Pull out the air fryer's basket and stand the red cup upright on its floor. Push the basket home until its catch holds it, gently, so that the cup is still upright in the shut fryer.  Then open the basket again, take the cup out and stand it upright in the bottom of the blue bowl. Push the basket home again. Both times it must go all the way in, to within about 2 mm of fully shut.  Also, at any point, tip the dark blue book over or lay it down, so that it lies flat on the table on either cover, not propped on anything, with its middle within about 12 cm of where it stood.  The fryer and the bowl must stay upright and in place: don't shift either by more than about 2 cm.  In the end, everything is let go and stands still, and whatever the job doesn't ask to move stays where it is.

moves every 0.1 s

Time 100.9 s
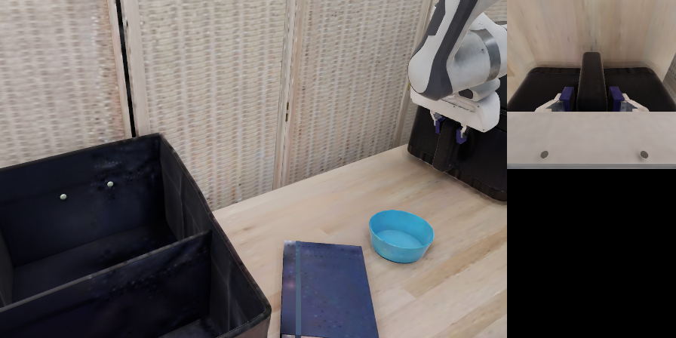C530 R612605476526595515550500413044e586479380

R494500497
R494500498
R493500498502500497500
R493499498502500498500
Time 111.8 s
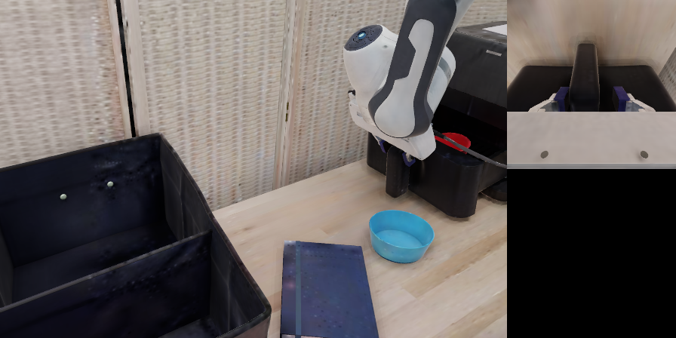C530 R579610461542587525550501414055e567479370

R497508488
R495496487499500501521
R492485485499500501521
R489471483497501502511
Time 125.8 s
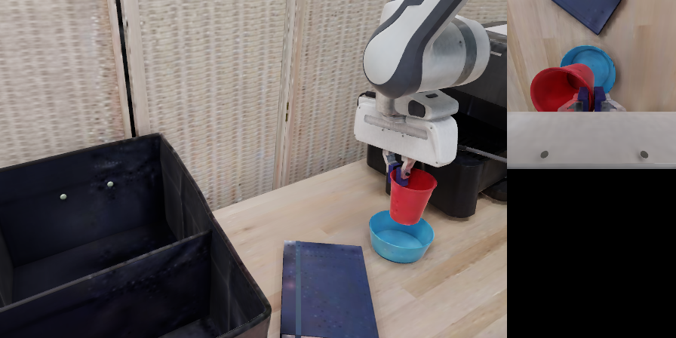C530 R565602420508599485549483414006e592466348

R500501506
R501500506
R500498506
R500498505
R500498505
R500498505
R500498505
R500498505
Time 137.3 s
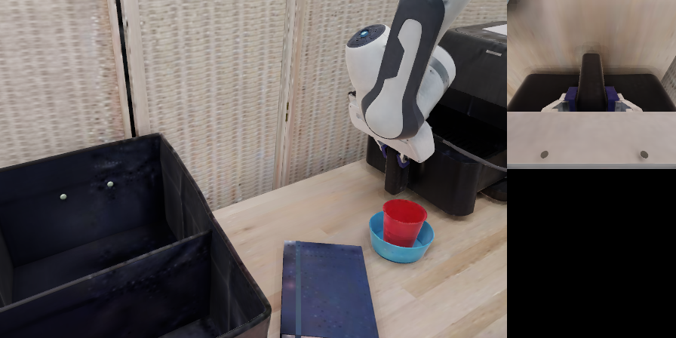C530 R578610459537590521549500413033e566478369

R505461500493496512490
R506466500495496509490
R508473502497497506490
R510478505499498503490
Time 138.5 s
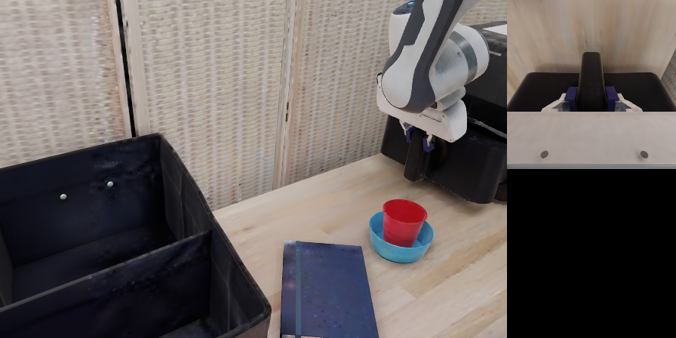C530 R591604464528594516552499415033e577475370

R517494518
R516495518
R516495518
R516495517
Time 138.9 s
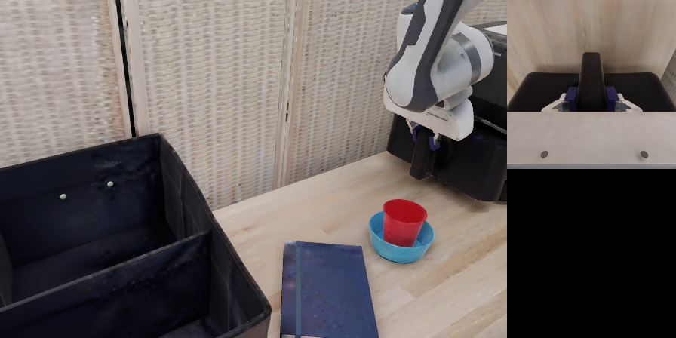C530 R595604466528594517552500415033e577476372

R516495516500500501505
R517495516
R517496516
R518496515
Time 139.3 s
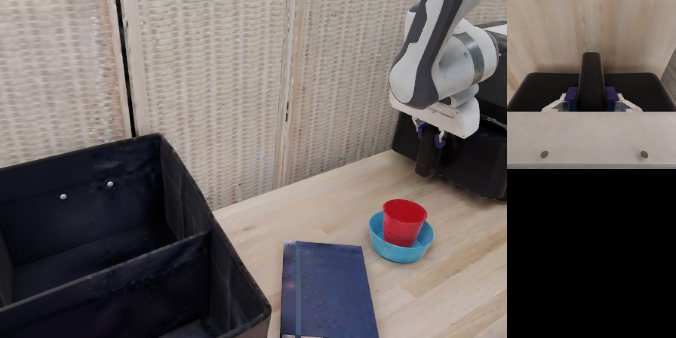C530 R599604469527595517552500415033e579477374

R517497515
R517497515
R517497515
R518498515
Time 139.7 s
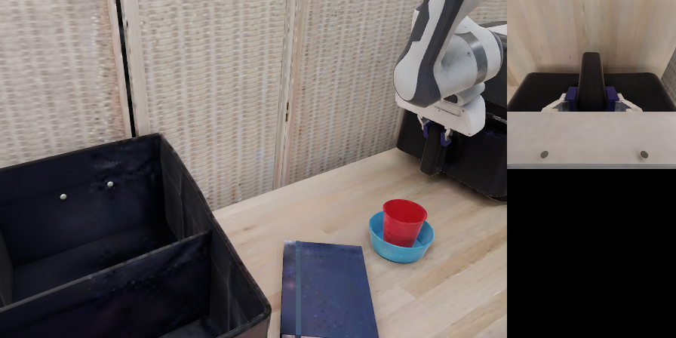C530 R602604471527595517552500415033e579478375

R519498514
R519498514
R515498512
R515499511500501500500
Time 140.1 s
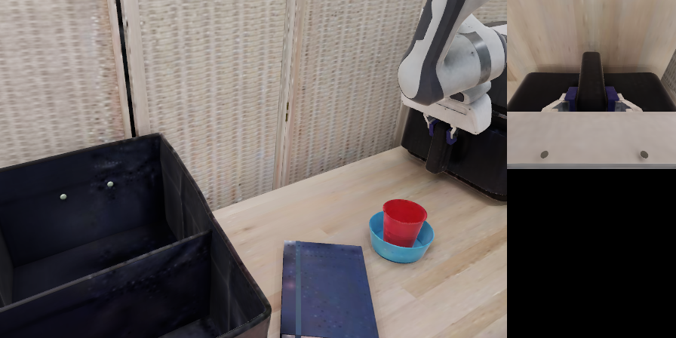C530 R606604473527595517552500415033e580479377

R514499510
R514499510500502500500
R515500510
R515500510
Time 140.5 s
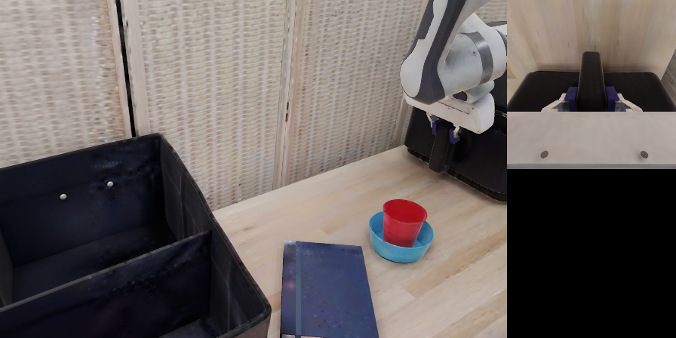C530 R608604475527595517551500414033e581479378

R516500510500502499500
R514500508
R512500508
R512500508
R512500508
R512500508
R512500508
R512500508
R512500508
R512500508
R512500508
R512500508
R512500508
R512500508
R512500508
R510499507
R509499507
R508499506
R507498506
R509499506
R511499507
R511499507
R511499507
R511499507
R511499507
R511499507
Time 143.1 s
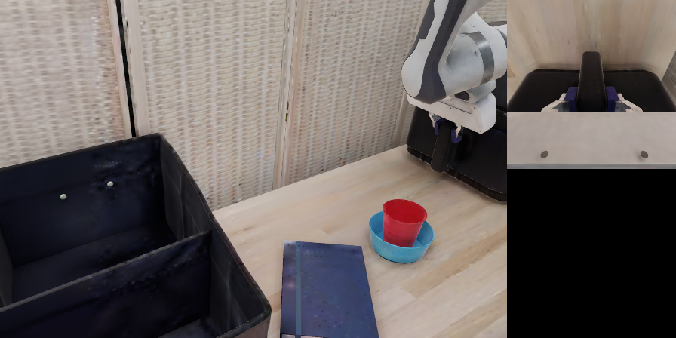C530 R610604475528595516551500414033e581479379

R510499507
R508499506
R507499506
R507499506
R507499506
R507499505
R507499505
R507499505
R507499505
R507499505
R507499505
R507499505
R507499505500501499490
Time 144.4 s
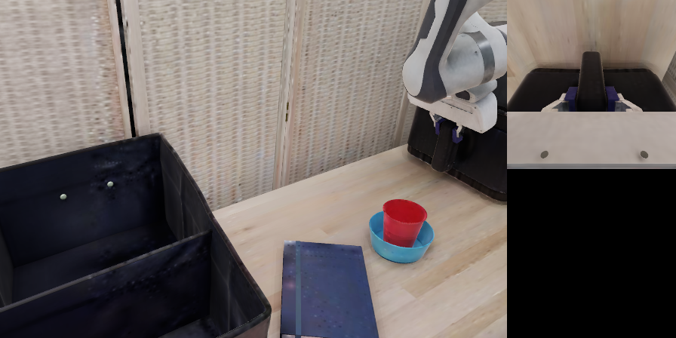C530 R610604475528595516550500414033e582480379

R507499505
R507499505
R507499505
R507499505
R512501506
R516503507
R520503509
R523503510
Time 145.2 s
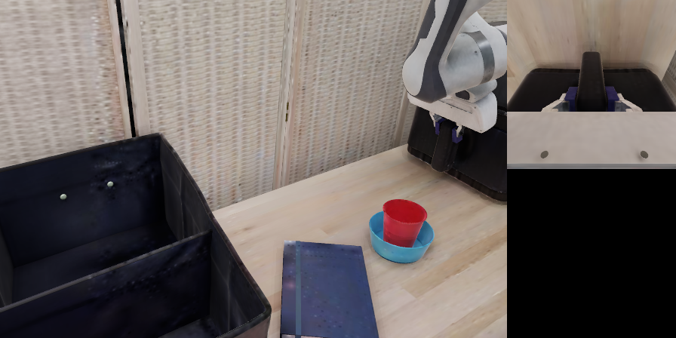C530 R610604475527595516550500414033e582480379

R526504510
R529504511
R532504512
R530504511
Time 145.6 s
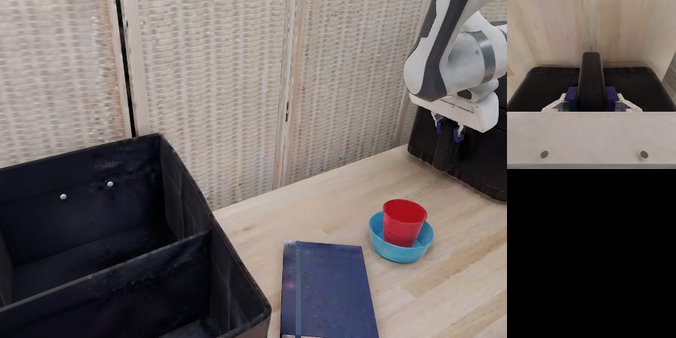C530 R611604476527595516550500413033e582480380

R531504511e508508512
R531504511
R531504511
R531504511
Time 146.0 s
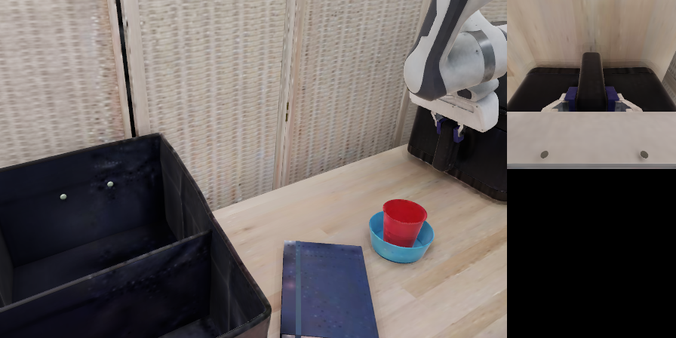C530 R611604476527595515550500413033e583480380

R500500500500500500490
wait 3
R498500498
R497500497
R497500497500500500535
R497500497500500500535
R496500497500500500524
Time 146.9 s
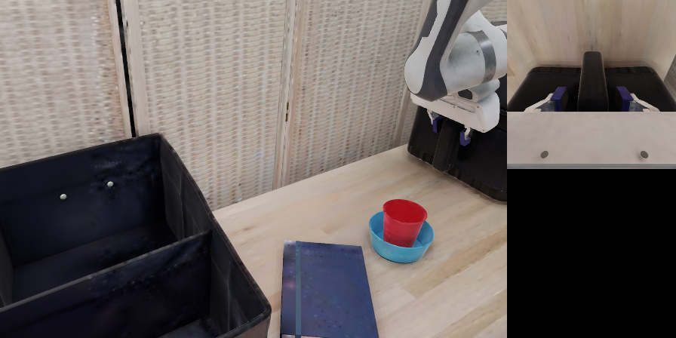C530 R612605476527595515550500413064e583480380

R494499497500500500506
R494498498
R494498498
R494498498
R489488494501500500512
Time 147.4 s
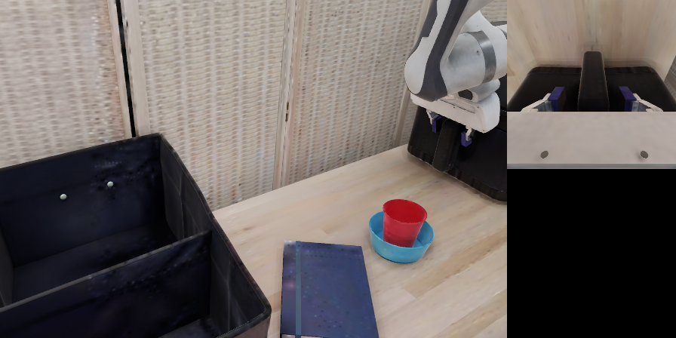C530 R612605476527595515550500413070e583480380

R484479490501500499512
R479469486501500499506
R475462481
R468454473497500505500
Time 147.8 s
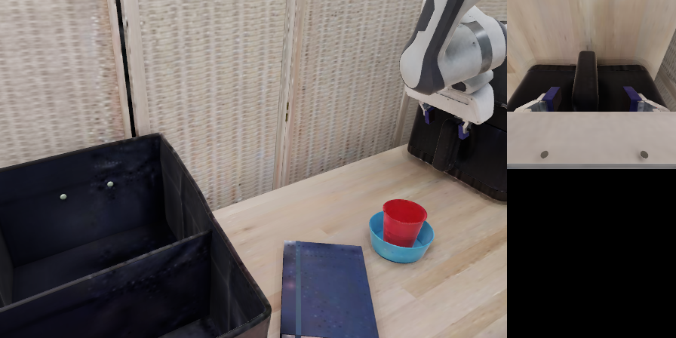C530 R607599477529594516550500413079e582478376

R464448467494500510500
R457441461491500515500
R450436458490500520500
R459452464492499516500
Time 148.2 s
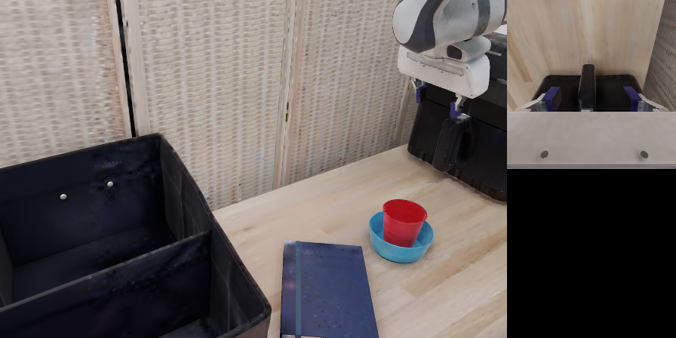C530 R597584471518598509549499413079e586471365

R473469472495498511500
R485487480497499506500
R491499483498499504500
R493503485498499503500
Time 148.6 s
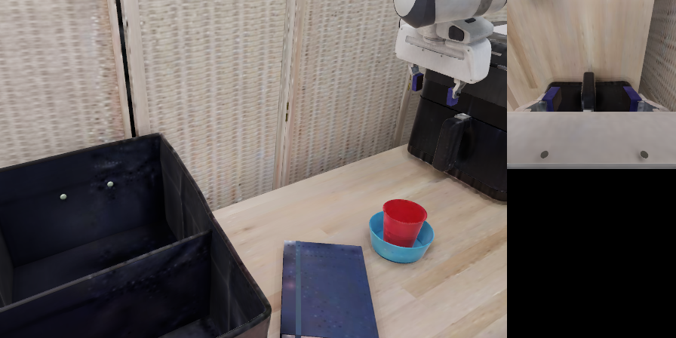C530 R594578468513599507549500413079e589469359

R493501487498499502500
R493499489
R492499490
R492499490
R492499490
R493499490
R493499490
R493498490
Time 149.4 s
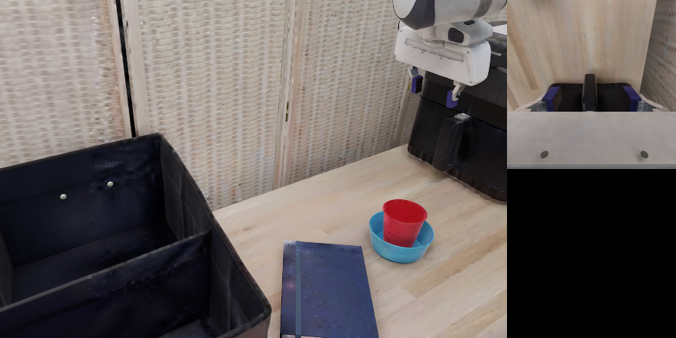C530 R593579467513599507549500413079e589469359

R494498490
R495497491
R495497491
R495497491
R495497491
R495497491
R495497491
R496497493
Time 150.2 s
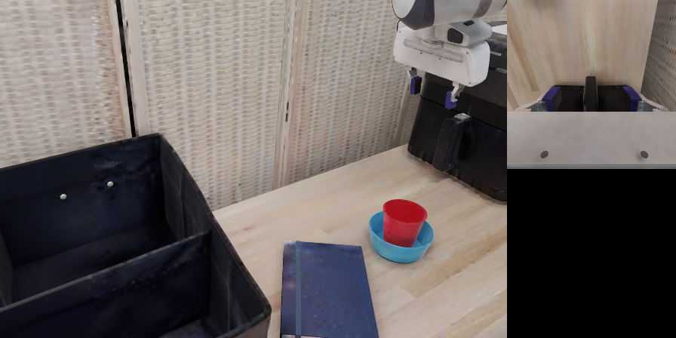C530 R592579466512599506550499413079e590468358

R498497495
R499498497
hold
hold
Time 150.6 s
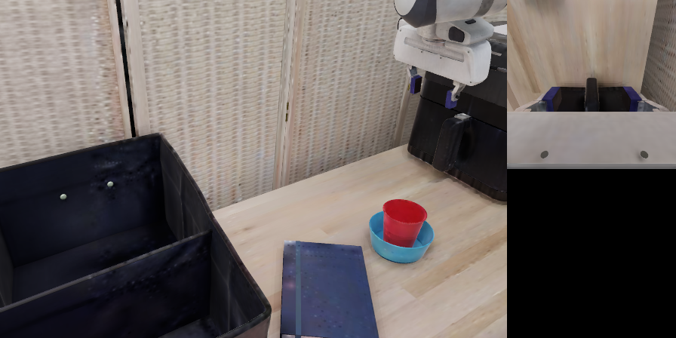C530 R592578465511599506550500413079e591468357

hold
hold
hold
hold
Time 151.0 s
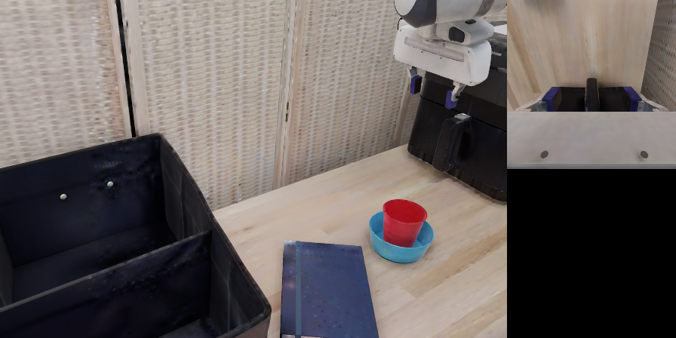C530 R592578465511599506550500413079e591468357

hold
hold
hold
hold
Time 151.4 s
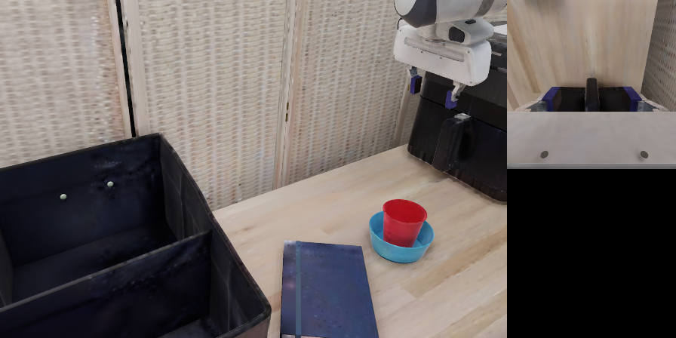C530 R592578465511599506550500413079e591468357

hold
hold
hold
hold
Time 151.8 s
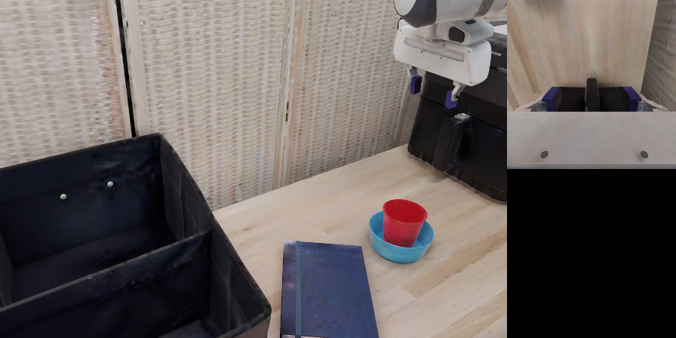C530 R592578465511599506550500413079e591468357

done
